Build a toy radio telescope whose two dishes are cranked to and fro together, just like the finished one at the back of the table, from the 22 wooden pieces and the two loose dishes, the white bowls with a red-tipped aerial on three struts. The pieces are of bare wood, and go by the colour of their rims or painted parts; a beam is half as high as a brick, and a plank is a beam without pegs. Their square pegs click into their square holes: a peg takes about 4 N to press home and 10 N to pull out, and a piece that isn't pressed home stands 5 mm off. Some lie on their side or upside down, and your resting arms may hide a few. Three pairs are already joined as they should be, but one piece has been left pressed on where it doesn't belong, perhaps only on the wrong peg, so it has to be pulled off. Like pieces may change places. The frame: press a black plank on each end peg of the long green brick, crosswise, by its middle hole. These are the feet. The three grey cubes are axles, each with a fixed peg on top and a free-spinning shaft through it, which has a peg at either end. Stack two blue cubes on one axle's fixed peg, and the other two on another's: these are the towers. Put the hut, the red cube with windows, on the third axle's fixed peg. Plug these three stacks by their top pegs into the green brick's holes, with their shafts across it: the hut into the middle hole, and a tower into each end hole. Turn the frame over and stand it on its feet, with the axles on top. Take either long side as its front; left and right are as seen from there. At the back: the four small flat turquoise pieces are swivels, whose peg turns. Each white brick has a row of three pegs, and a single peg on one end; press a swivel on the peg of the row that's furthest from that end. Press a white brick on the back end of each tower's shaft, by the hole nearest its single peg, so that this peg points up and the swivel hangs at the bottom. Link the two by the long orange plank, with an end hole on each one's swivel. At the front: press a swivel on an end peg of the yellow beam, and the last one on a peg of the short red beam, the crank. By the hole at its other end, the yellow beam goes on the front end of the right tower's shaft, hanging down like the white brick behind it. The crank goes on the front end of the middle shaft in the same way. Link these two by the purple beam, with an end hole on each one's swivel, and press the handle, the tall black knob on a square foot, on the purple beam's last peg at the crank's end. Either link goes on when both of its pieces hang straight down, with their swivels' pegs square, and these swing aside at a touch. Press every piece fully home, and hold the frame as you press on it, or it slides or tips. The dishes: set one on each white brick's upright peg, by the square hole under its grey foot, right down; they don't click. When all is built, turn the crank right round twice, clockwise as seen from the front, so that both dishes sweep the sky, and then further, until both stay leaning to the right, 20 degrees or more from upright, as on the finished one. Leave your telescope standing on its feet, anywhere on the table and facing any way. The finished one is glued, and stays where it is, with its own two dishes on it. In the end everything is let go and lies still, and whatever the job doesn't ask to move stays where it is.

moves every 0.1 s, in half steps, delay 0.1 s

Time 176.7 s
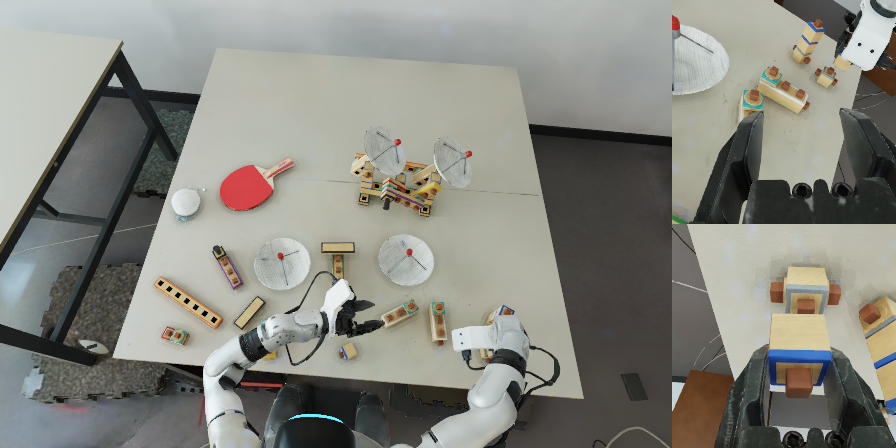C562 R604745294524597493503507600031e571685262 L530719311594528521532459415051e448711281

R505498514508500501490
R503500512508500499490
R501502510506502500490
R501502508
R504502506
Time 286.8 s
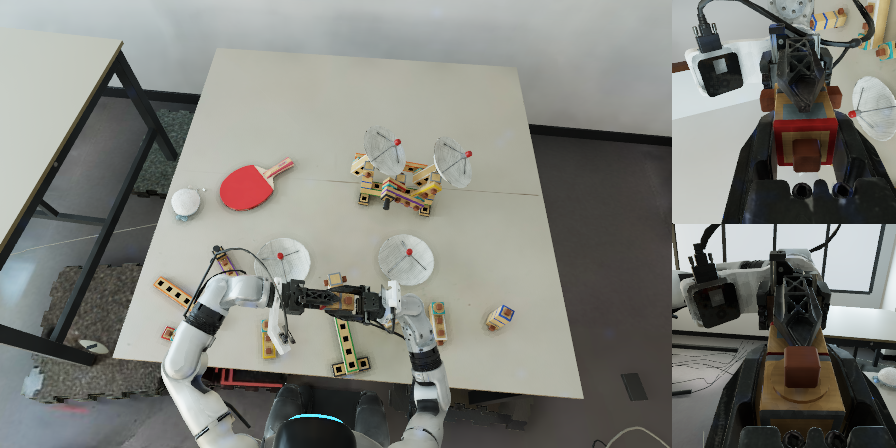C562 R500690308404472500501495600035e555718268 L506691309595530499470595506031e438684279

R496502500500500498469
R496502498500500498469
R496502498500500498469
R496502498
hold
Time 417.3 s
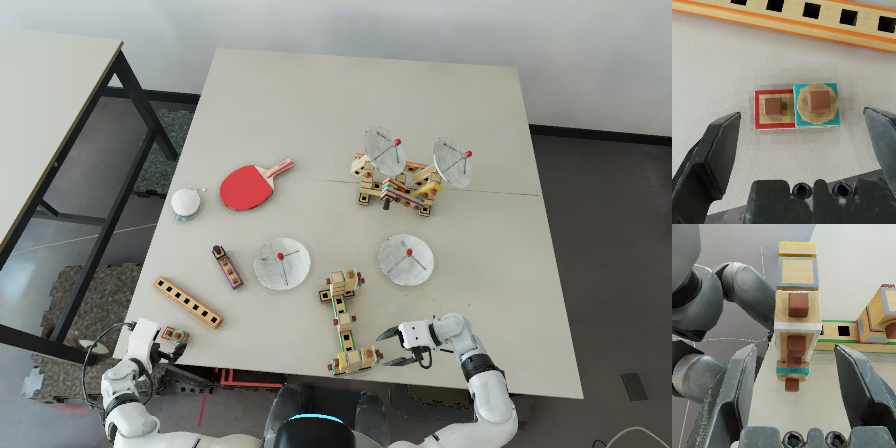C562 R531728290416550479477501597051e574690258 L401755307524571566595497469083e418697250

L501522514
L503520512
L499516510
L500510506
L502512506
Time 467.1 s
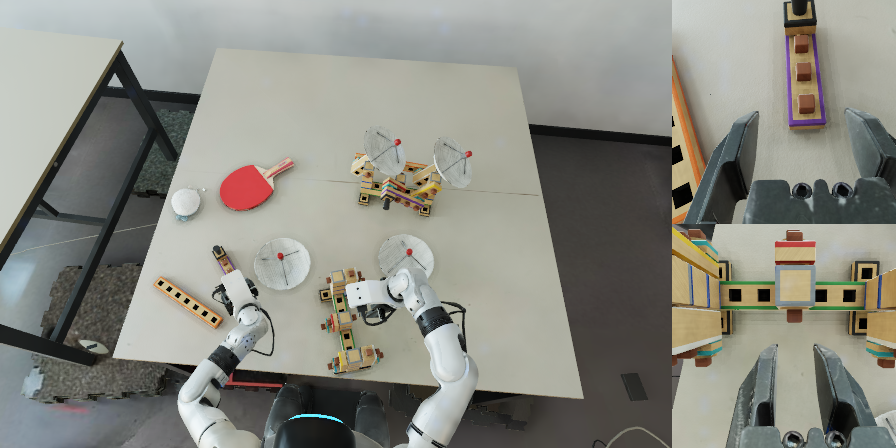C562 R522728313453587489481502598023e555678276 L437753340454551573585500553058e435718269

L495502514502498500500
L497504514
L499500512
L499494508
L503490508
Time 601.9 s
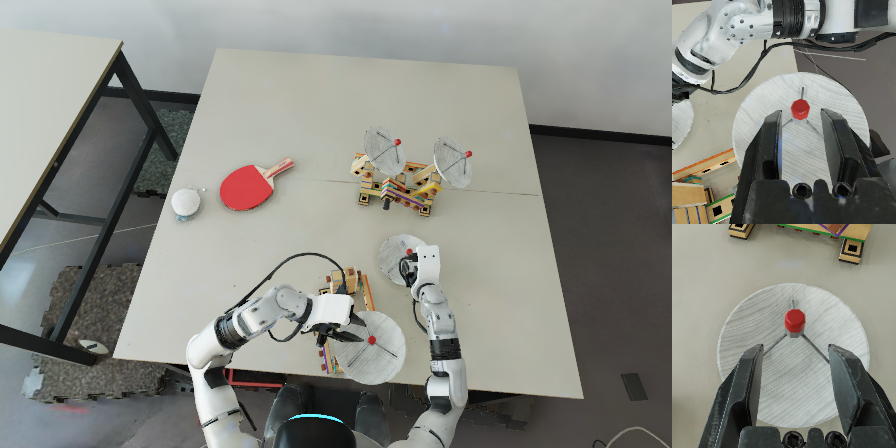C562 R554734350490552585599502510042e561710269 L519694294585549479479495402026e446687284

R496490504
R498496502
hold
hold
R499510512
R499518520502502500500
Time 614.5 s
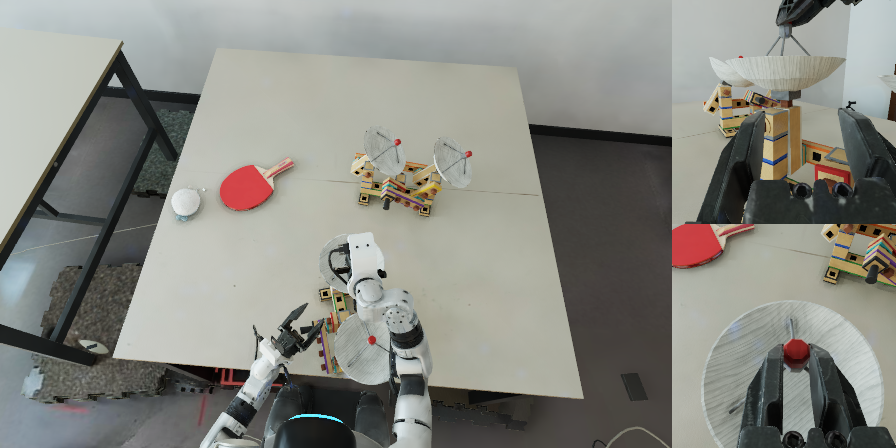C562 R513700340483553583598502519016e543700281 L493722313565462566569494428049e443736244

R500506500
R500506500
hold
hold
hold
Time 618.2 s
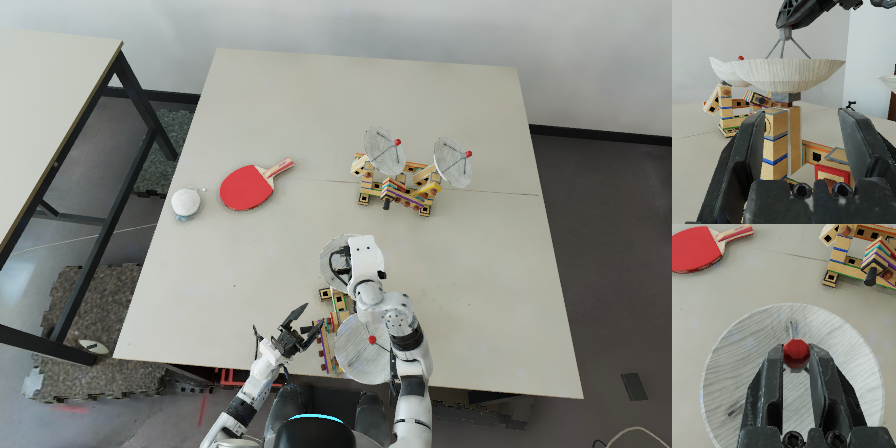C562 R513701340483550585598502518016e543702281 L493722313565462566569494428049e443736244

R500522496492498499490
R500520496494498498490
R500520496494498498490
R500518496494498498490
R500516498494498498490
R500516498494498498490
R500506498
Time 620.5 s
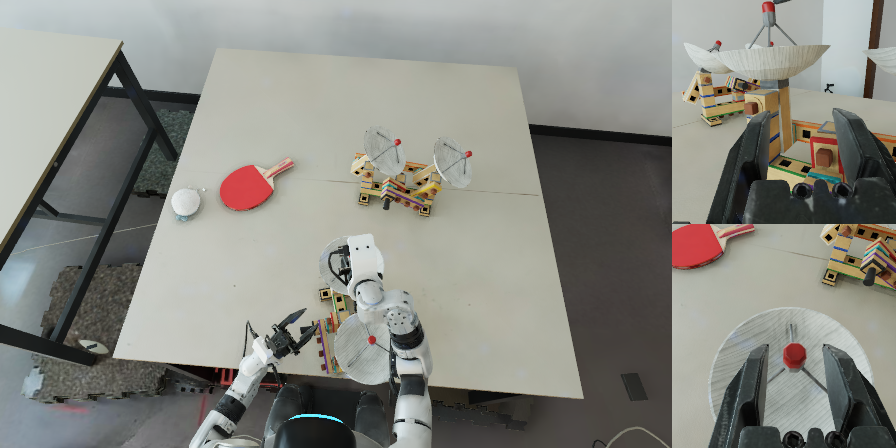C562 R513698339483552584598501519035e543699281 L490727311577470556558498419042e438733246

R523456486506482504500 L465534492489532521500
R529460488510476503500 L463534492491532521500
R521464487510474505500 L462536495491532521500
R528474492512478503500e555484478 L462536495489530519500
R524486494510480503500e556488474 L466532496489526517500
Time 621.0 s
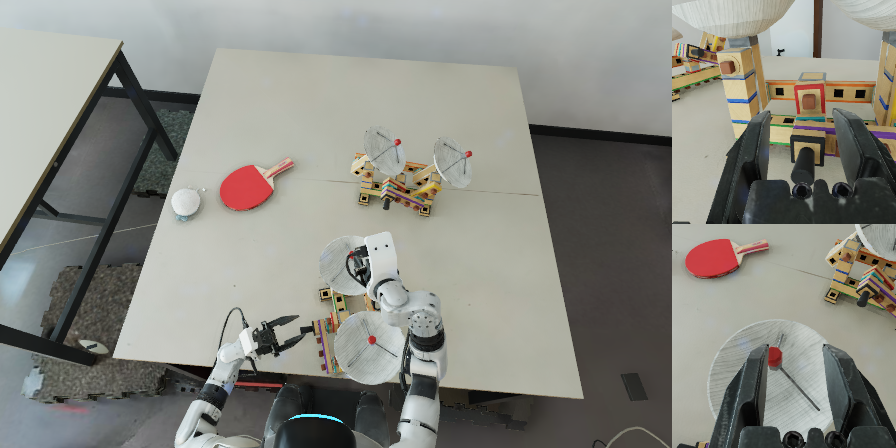C562 R519689336471546584595502532035e550695280 L484734308593488534534500406042e433728251

R518496499508484501500 L472526496491520515500
R504500498504486502500 L482522499495514510500
R508498499504490502500 L492518501496508506500
R510498499502492502500e527490482 L496516504498504504500
R512498501502494502500e527490480 L500516504500504504500
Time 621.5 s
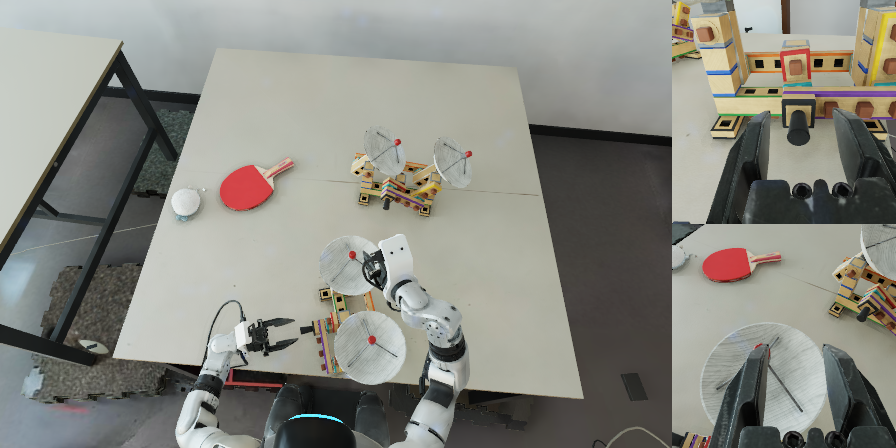C562 R523687335462541583591501542035e558693276 L481740307598497521521497402042e433726255

R508500499502494502500 L500516504500504506500
R502498498502490504500 L500516504498504506500
R508500501502496502500 L498510504
R508500501 L498504504
L496500504
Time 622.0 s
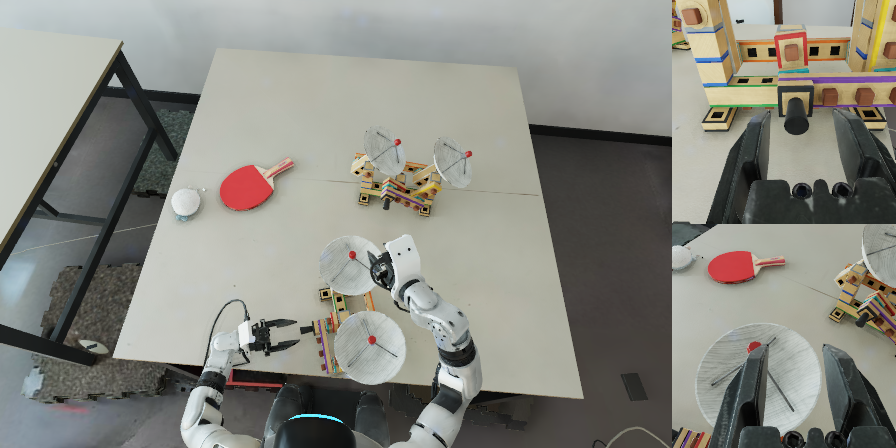C562 R525686335458539582589500545035e562691273 L482743307598500518518497402042e435727257

L496498504
R504502502 L496498504
R504502502 L496496504
L496496504
L498496504
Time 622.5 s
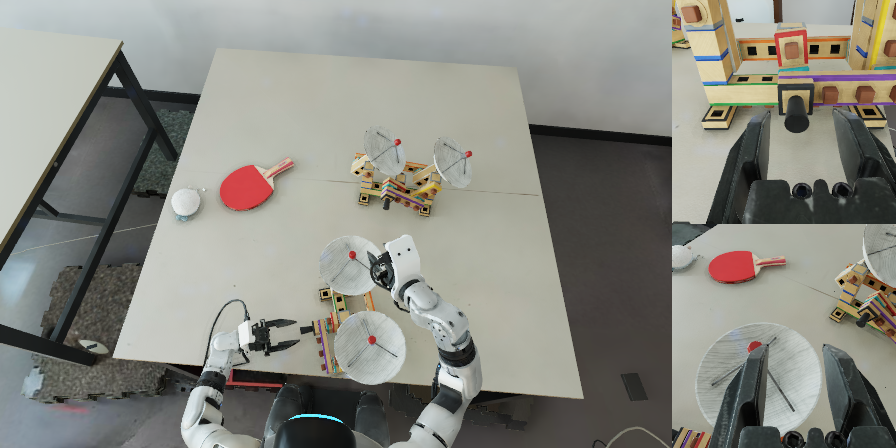C562 R525687335458539582589500546035e562691273 L482744307598500518518497402042e435727257

L498498504
L496498502
L496500502
hold
hold
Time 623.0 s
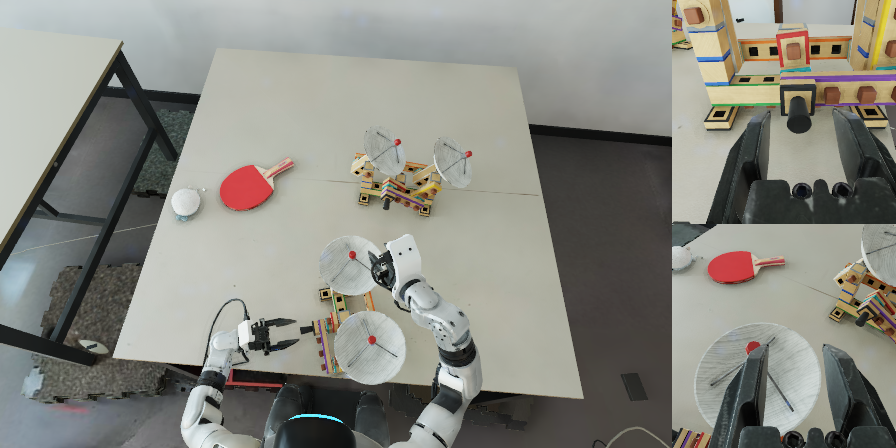C562 R526687335458539582589501545035e562691273 L482743307598500518518497402042e435727258

hold
hold
L514506503502502500500
L526512506
L530516504
L526520500500504504500
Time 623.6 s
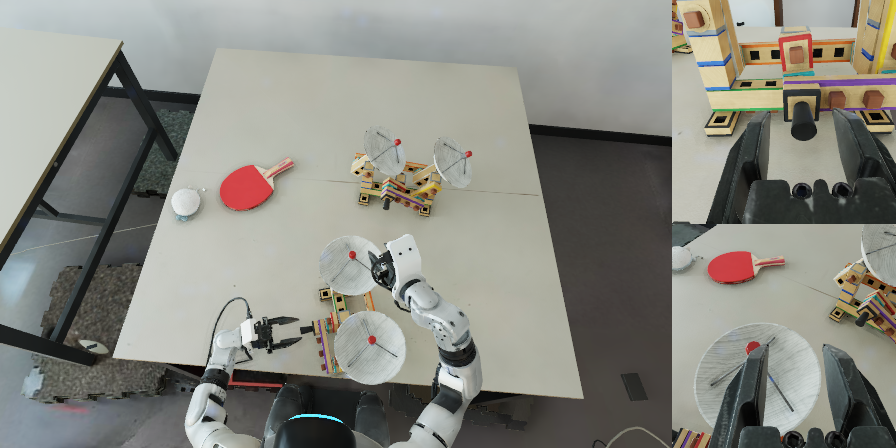C562 R526687335458539582589501545035e562691273 L484744308598499518518498402042e437727259

L518514501
L516512501
L516512499
L518512499
L518514499500502504500
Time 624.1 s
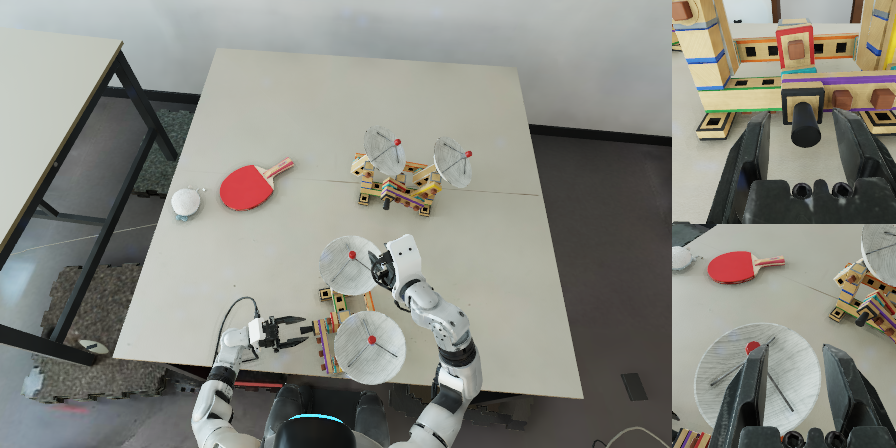C562 R526687335458539582589501545035e562691273 L488746309599500517517499401042e439728261

L518512499
L514510499500502504460
L510506497500502502460
L506504498500502502472
L506504498500502500482
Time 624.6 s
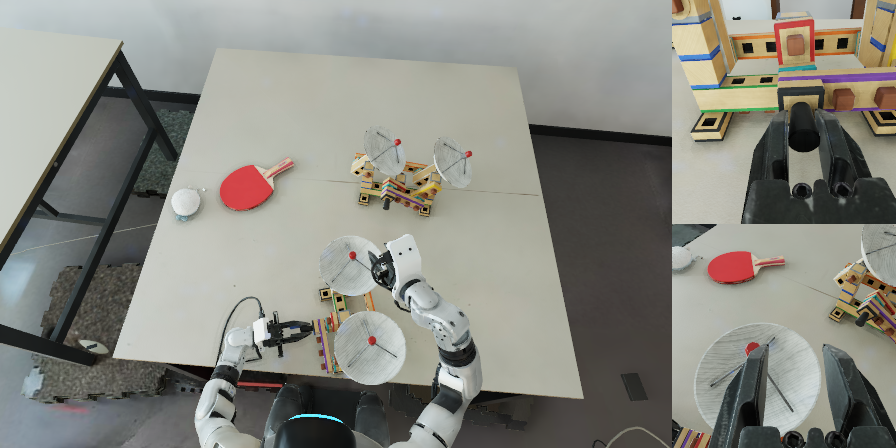C562 R526687335458539582589501545035e562691273 L490747309599501517517499401018e441729261

L506504498500502500482
L506504498500502502482
L506502498
L504502498
L502502498
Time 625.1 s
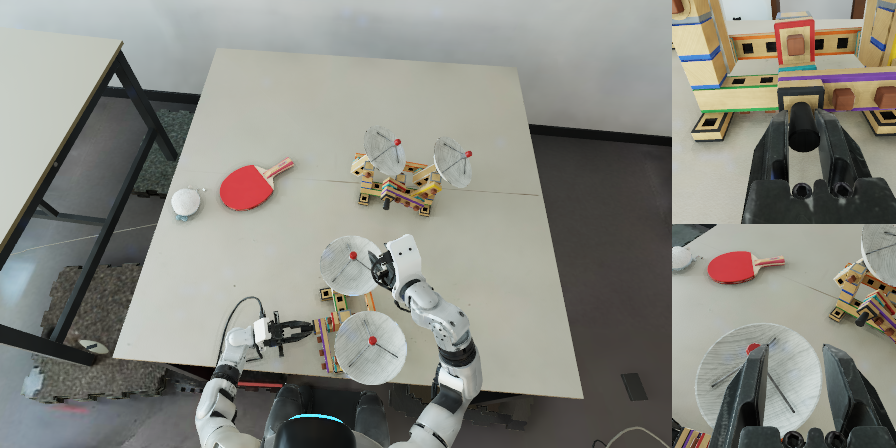C562 R526687335458539582589501545035e562691273 L490747309599501517517500401018e441729262

hold
hold
L499500508
L497498520
L494494528504500500490
L490488531508498499490
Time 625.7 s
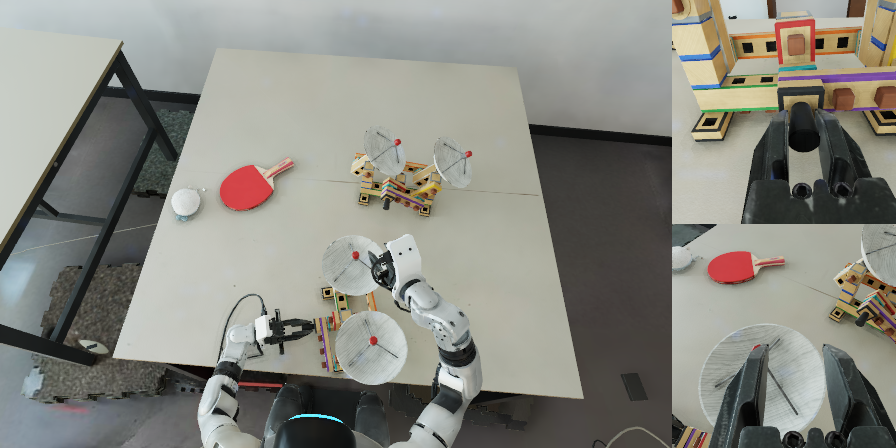C562 R526687335458539582589501545035e562691273 L491747311599502514514500401018e442728264

L488482531514494501490
L488474529518494501490
L490466525524496502490
L492462523530498502490
L493458515536498504490
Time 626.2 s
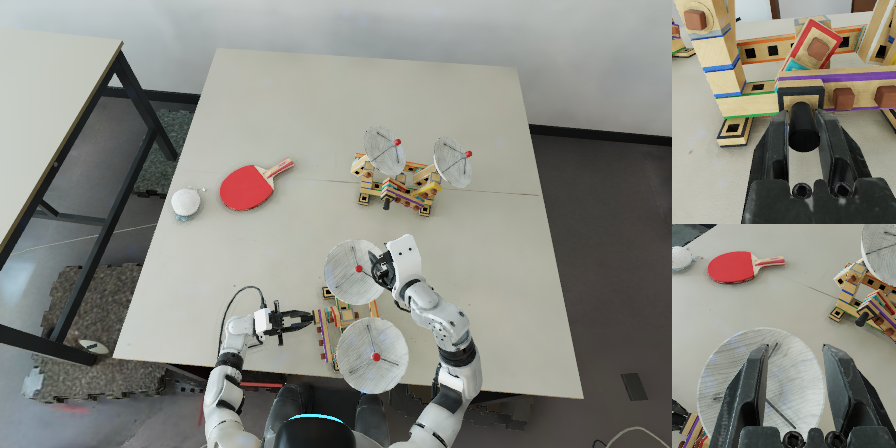C562 R526687335458539582589501545035e562691273 L490744316599503515515508401018e444726268

L494458506538500503490
L500458496540500505490
L499464490540502505490
L503466484543502507490
L505472480541502507490
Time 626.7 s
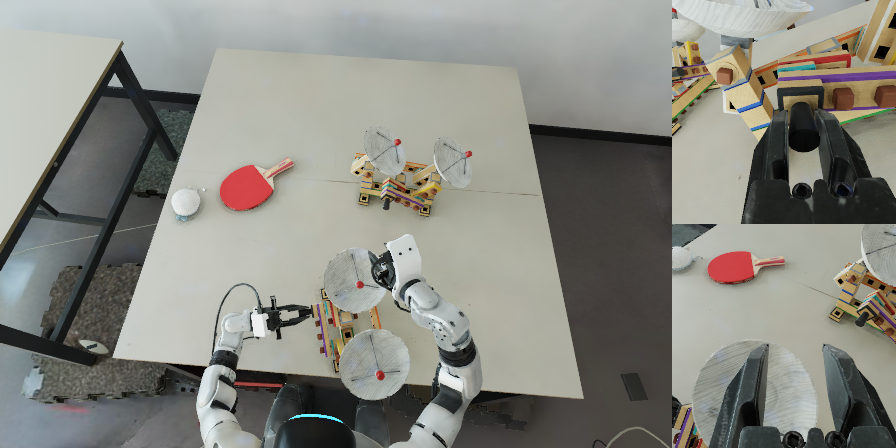C562 R526687335458539582589501545035e562691273 L489736317599502517515535408018e441725267

L506476472539502507490
L506482470536502506490
L506488466530504506490
L506494466524504506490
L506500464514504505490
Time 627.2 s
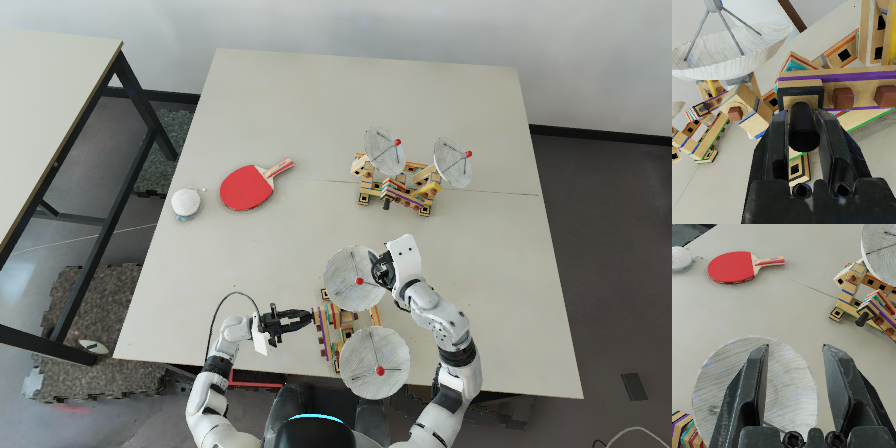C562 R526687335458539582589501545035e562691273 L490731311598502518513559420018e437725263

L506506464508502503490
L504514466494502500490
L504518470482500499490
L500522476470500496490
L499526480460498495490
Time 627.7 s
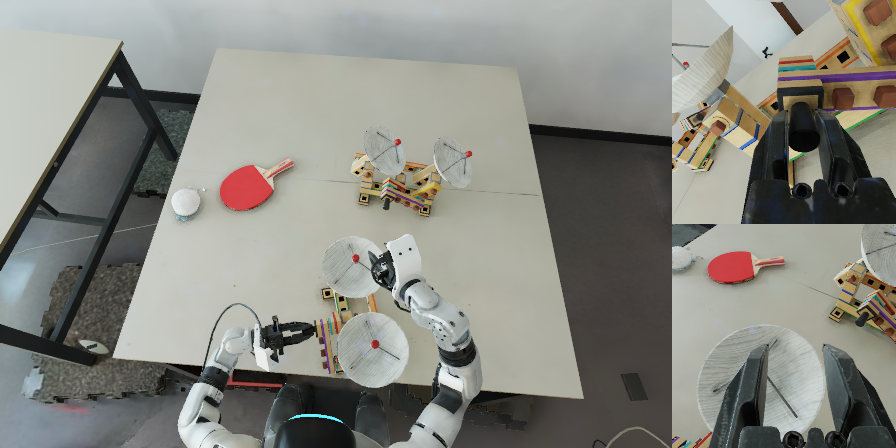C562 R526687336458539582589501545035e562691273 L492733304599502516512559420018e434725258

L499528486455498493490
L497528490453498493490
L496530494453498493490
L496532496453498493490
L494534502457498493490
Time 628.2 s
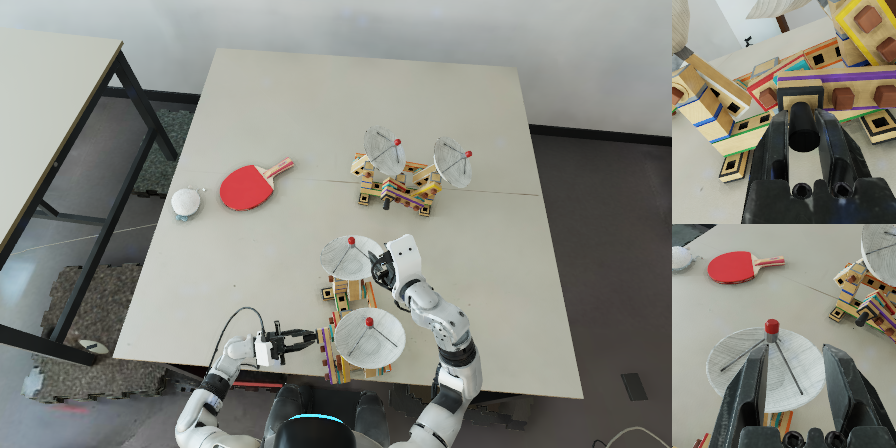C562 R526687336458539582589501545035e562691273 L492738302599502516515531406018e433726255

L492534507459498493490
L491532515468498494490
L491530519474500496490
L490526523480498495490
L488522525484498497490
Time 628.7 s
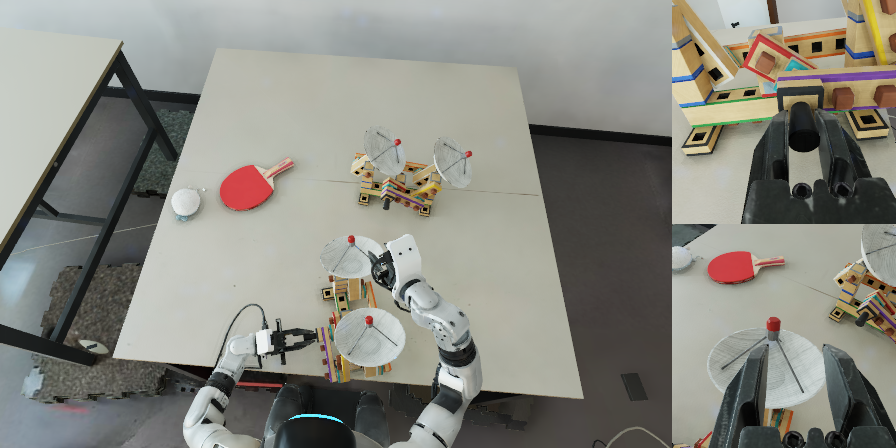C562 R526687336458539582589501545035e562691273 L492745304599502515515506401018e436728258

L488514527488498499490
L488512531492498499490
L489506521494498498490
L487502521498496500490
L487498521
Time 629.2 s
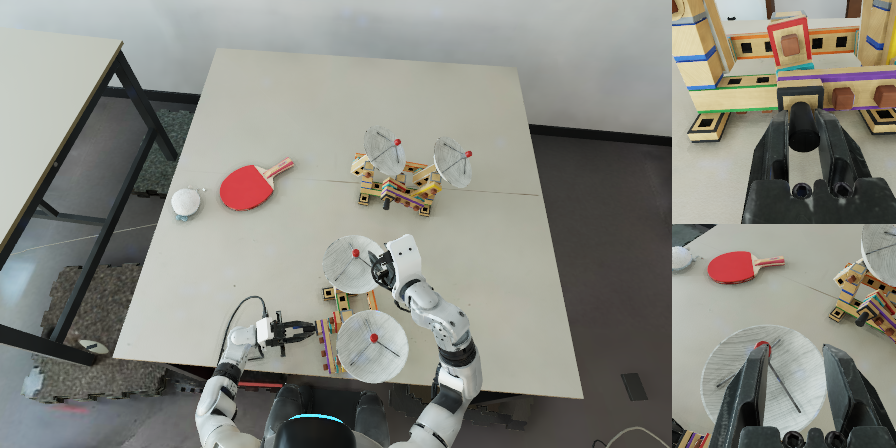C562 R526687336458539582589501545035e562691273 L491747309599502514514500401018e441728263

L488498525
L487498517
L487492521504494500490
L486486527510494499490
L488488525508494499490
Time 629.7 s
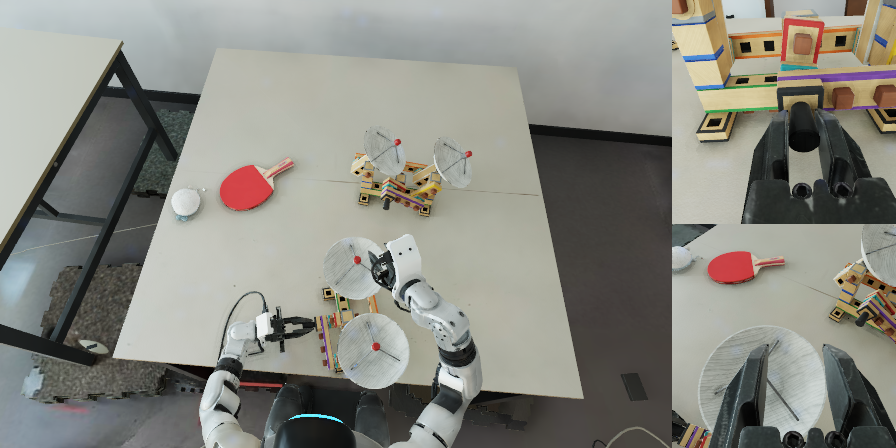C562 R526687336458539582589501545035e562691273 L491747312599503513513501401018e443727266

L489490515506496498490
L491492509
L491492509504496498490
L491492509504496498490
L491492509504494498490
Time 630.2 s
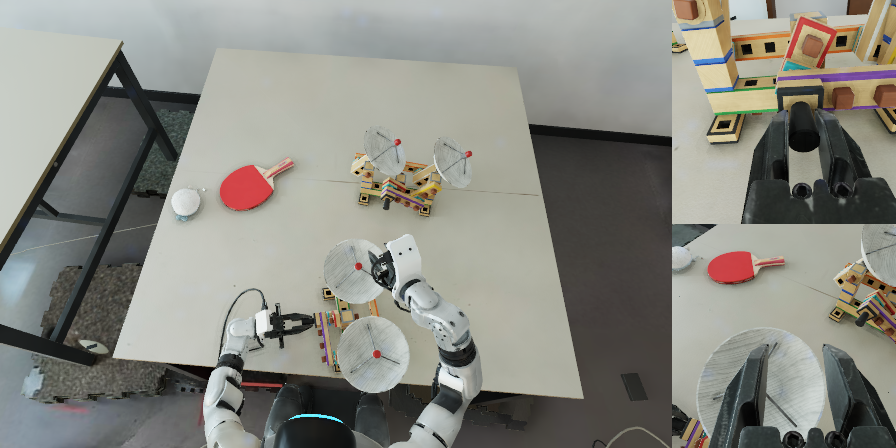C562 R526687336458539582589501545035e562691273 L490746314599503514514502401018e445727267

L492492507
L496494504
L498496504
hold
hold
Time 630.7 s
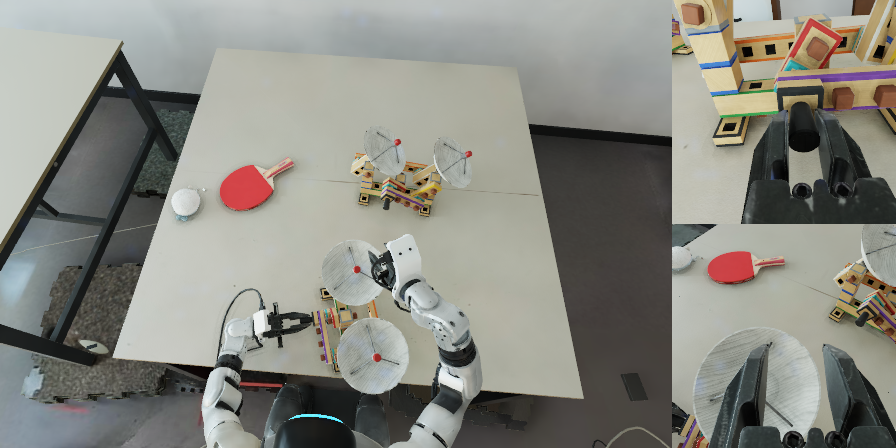C562 R526687336458539582589501545035e562691273 L489746314599502516516504401018e444727267

L501490508506500502490
L499480514512502503490
L499472514522502504490
L499470510526502506490
L502472502530502506490
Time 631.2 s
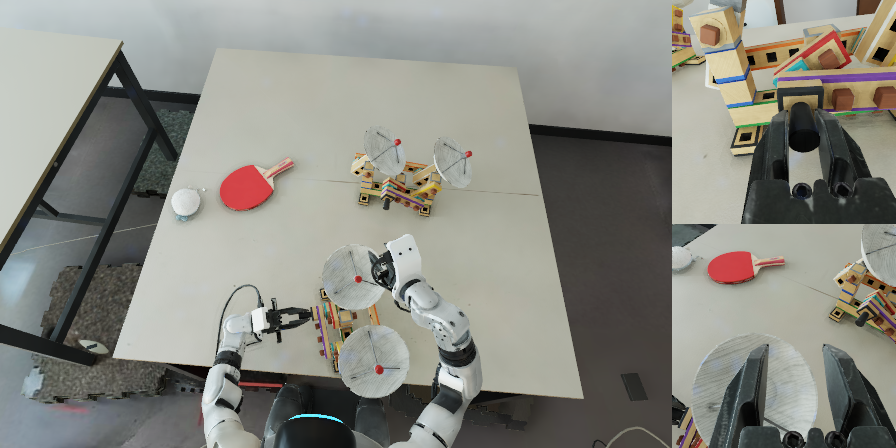C562 R526687336458539582589501545035e562691273 L489742317599501517516512402018e444725269

L504470498535504508490
L505472492539504509490
L507472485539502509490
L509476479539502509490
L508480475539502509490
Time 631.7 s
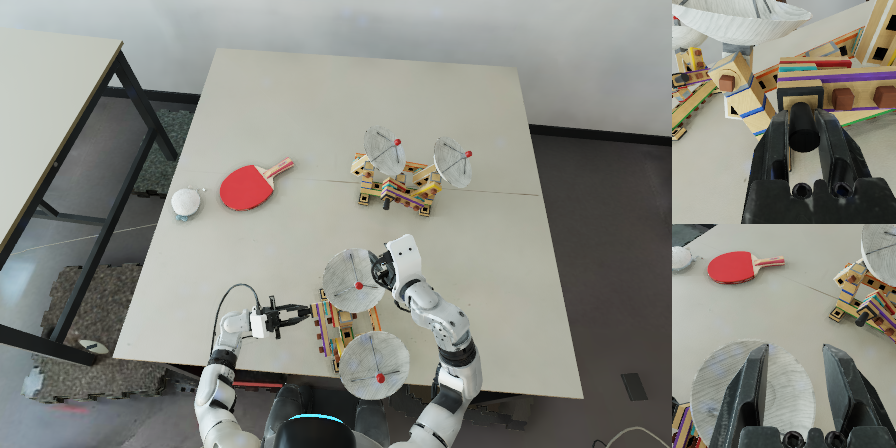C562 R526687336458539582589501545035e562691273 L489735316599502517515538409018e440724268

L510484471535504510490
L510488469533504508490
L510496465526502506490
L510500463522502506490
L512506463510502505490
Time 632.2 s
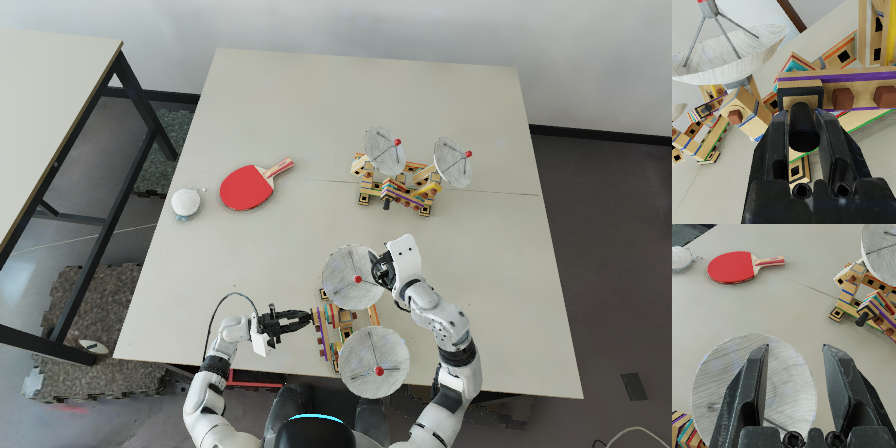C562 R526687336458539582589501545035e562691273 L490731311598502518513560421018e436723263

L512512463
L510520467488502501490
L508524469478502499490
L506530474464502496490
L506532478458500495490
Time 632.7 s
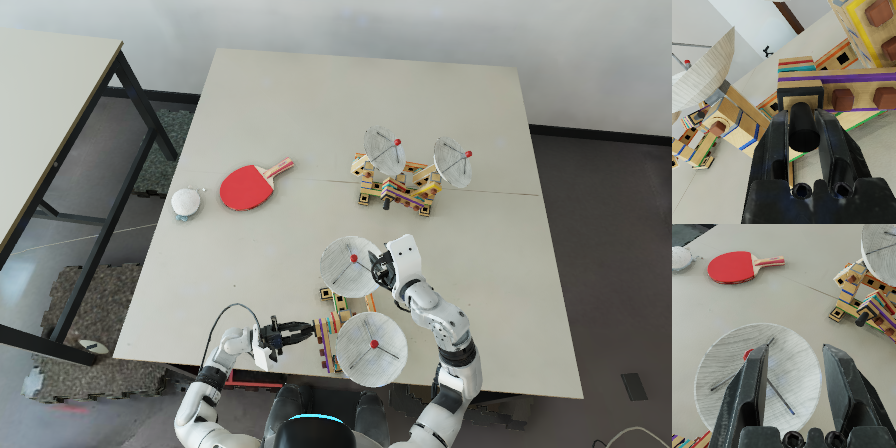C562 R526687336458539582589501545035e562691273 L491733304599502517513558419018e433724258

L505534484453500493490
L503534488453500493490
L501536492451500493490
L502538496451500493490
L500540502456500495490
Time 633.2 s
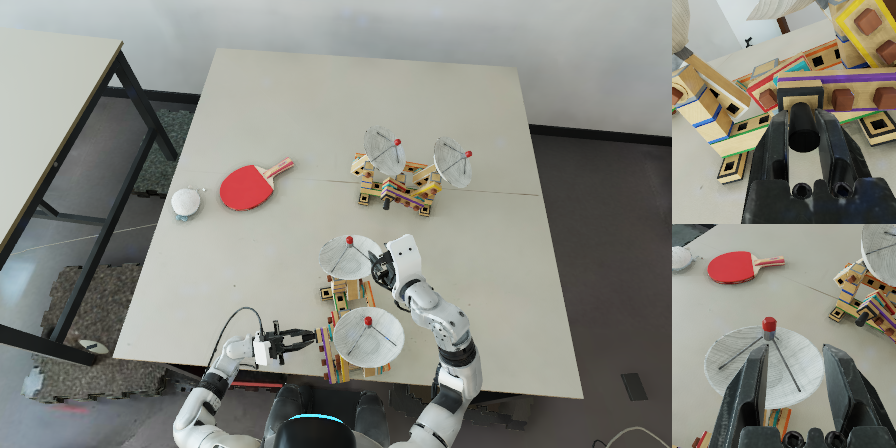C562 R526687336458539582589501545035e562691273 L492738302599501516515529406018e432725256

L498540506462500497490
L497538512468500496490
L497534516474500498490
L495530520480500499490
L494526524484500499490
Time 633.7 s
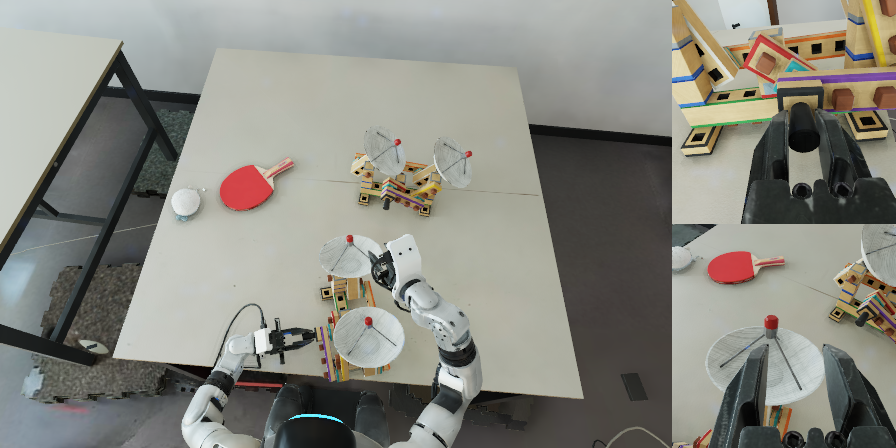C562 R526687336458539582589501545035e562691273 L491744305599501515515506401018e436727258

L494520526488498501490
L494514528492498501490
L492506529
L490502531500498502490
L493500520
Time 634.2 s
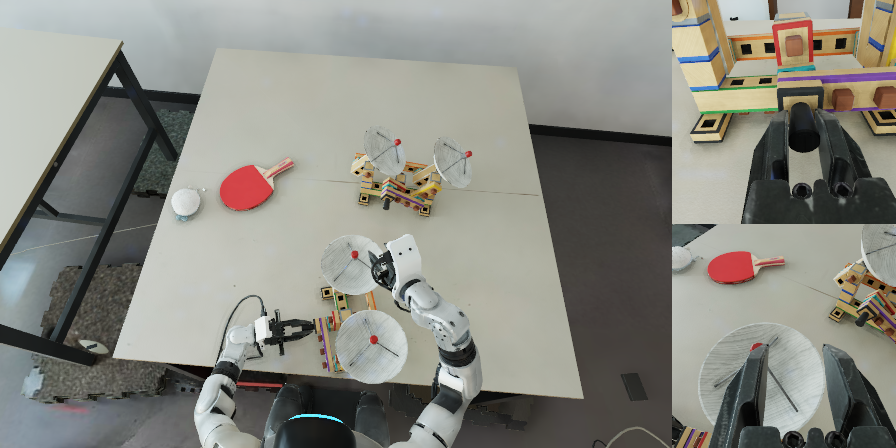C562 R526687336458539582589501545035e562691273 L490747311599502515515500401018e441727264

L493496519506498502490
L495490520508500501490
L496482522514500503490
L495476520518500505490
L499484510514502503490
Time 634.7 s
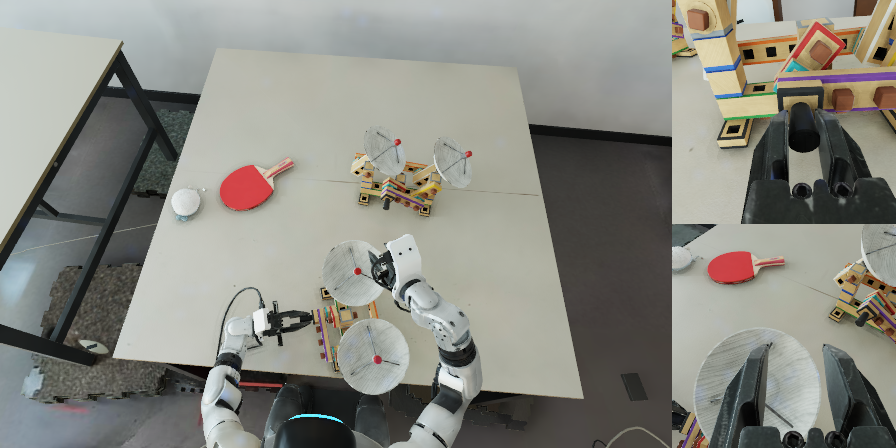C562 R526687336458539582589501545035e562691273 L489744316599502516516506402018e444726268

L500494502508502503490
hold
L502504496
L502504496
L502504496
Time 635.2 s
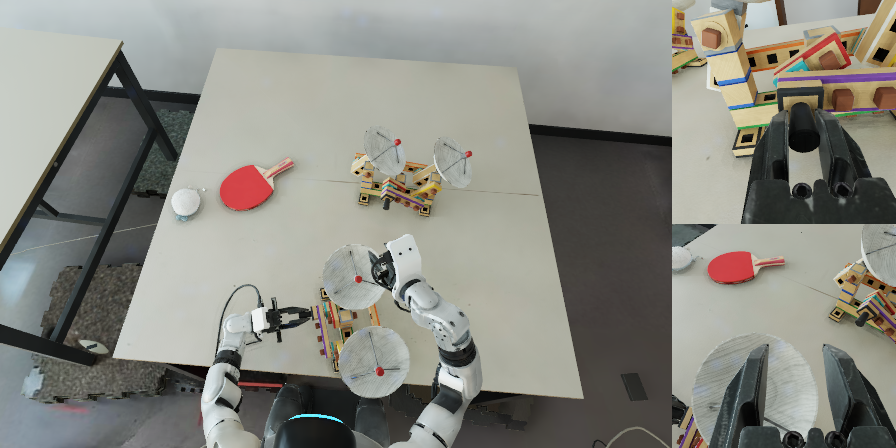C562 R526687336458539582589501545035e562691273 L489742317599501517517511402018e444725269

L502504496
L502504496
L502504496
L502504498
L502504498
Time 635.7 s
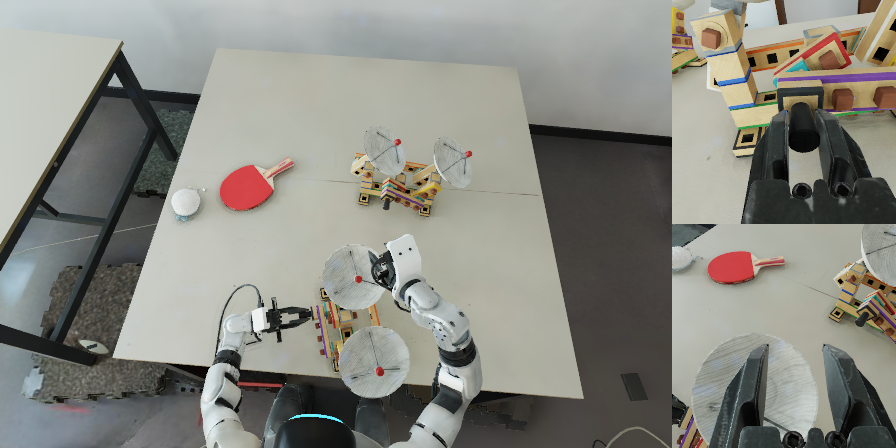C562 R526687336458539582589501545035e562691273 L489742317599502517516512402018e444725269

hold
hold
hold
L500500498500500500522
L500500500500500500522
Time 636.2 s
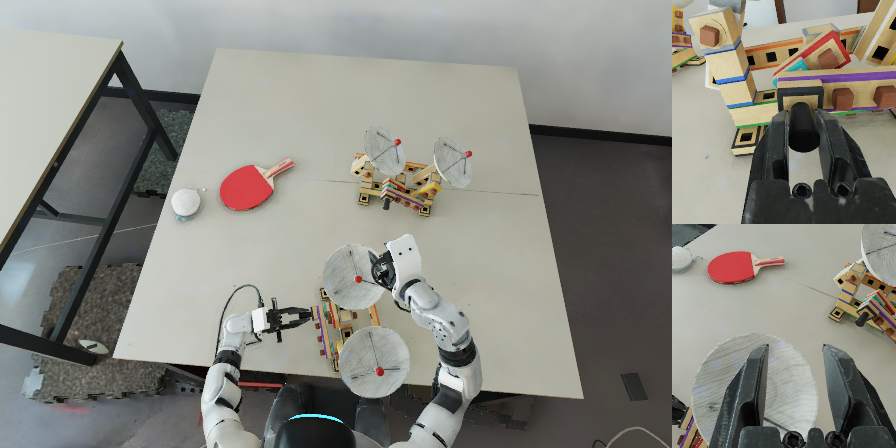C562 R526687336458539582589501545035e562691273 L489743317599502516516511402020e444725269

L500498500500500498518
L498498504
L498496504
L498494504
L498496504
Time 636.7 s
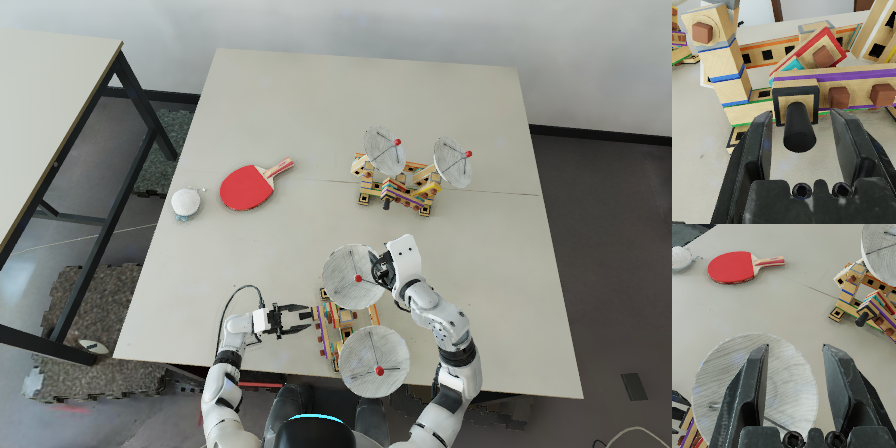C562 R526687336458539582589501545035e562691273 L489743316599503515515511402039e444725269

L486496499
L472498496
L453500491
L443502490
L449502491
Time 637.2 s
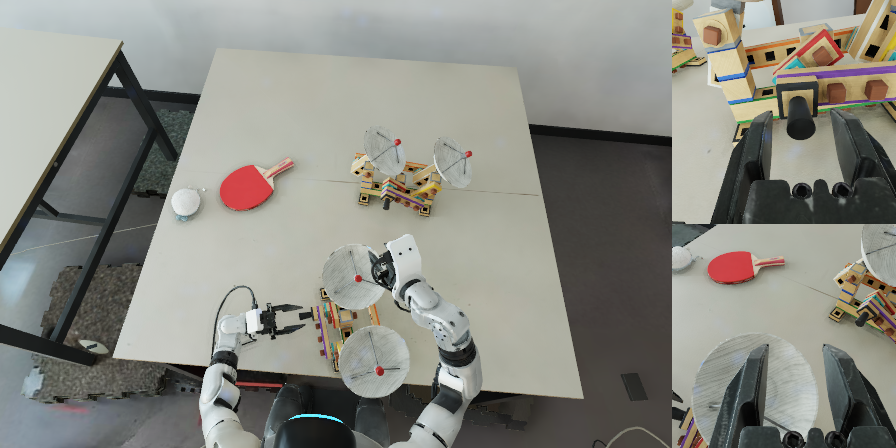C562 R526687336458539582589501545035e562691273 L484742315599501515515512402039e443725269

L457502493
L463502492
L466504494
L470502496
L476504496
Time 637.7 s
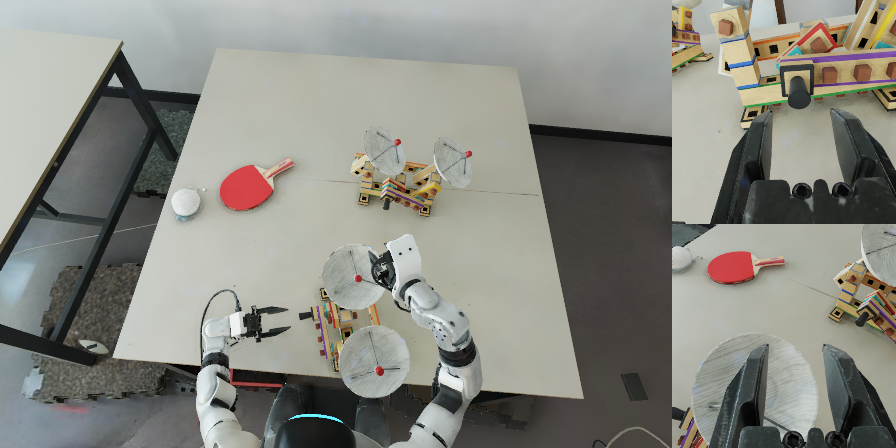C562 R526687336458539582589501545035e562691273 L476742314599501517517511402039e441724269

L481504491498500504500
L489504493
L496504494
L498506496
L496506496
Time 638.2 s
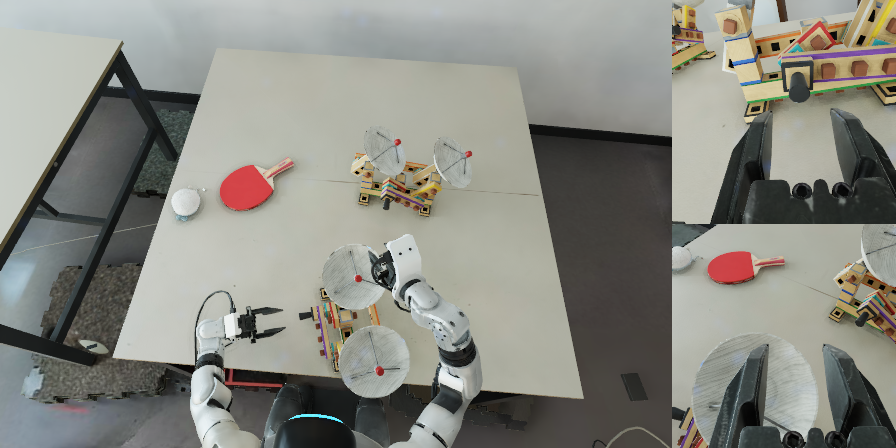C562 R526687336458539582589501545035e562691273 L473741314598502517517512402039e439723268

L496506496
L496506496
L498504498
hold
hold
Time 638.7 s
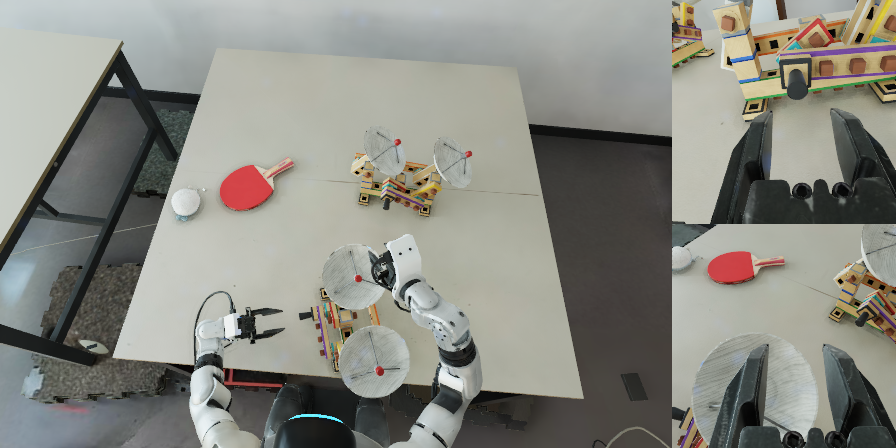C562 R526687336458539582589501545035e562691273 L473742313598503517517512402039e439723268

hold
hold
hold
hold
hold
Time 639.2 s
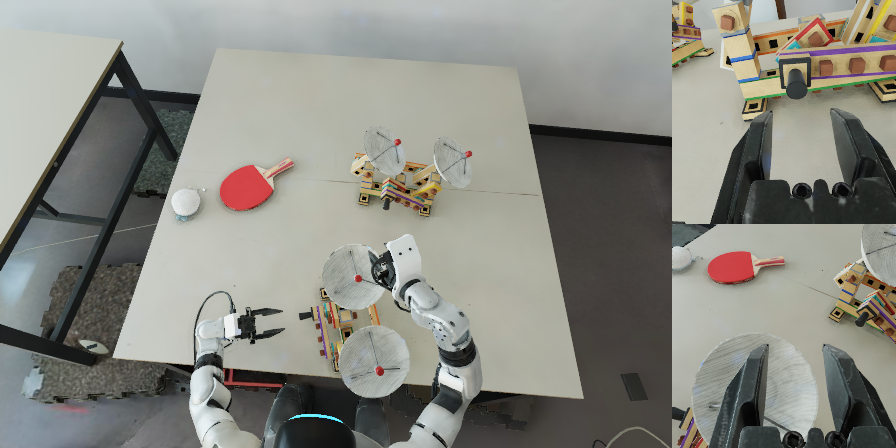C562 R526687336458539582589501545035e562691273 L473742313599503517516511402039e439723268

hold
hold
hold
hold
hold
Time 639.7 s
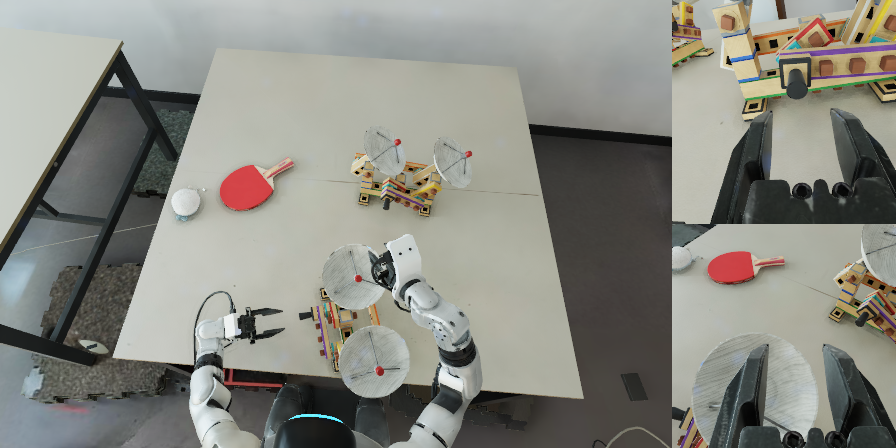C562 R526687336458539582589501545035e562691273 L473742313598503517517511402039e439723268

hold
hold
hold
hold
hold
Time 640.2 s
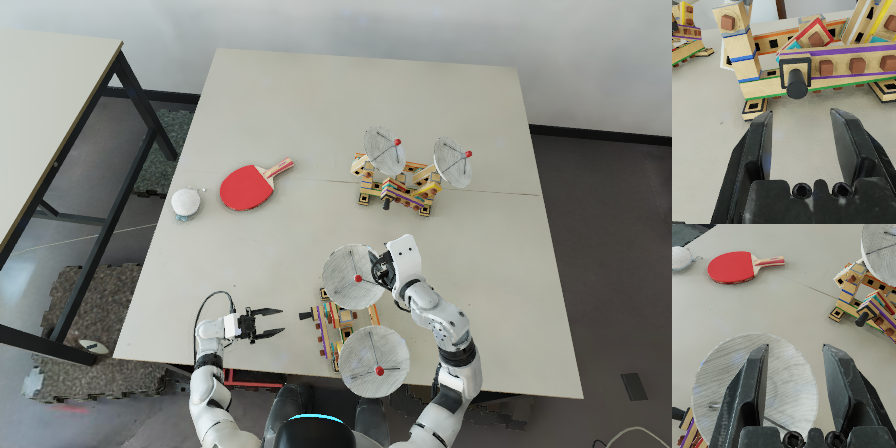C562 R526687336458539582589501545035e562691273 L473742313598503517517511402039e439723268

done
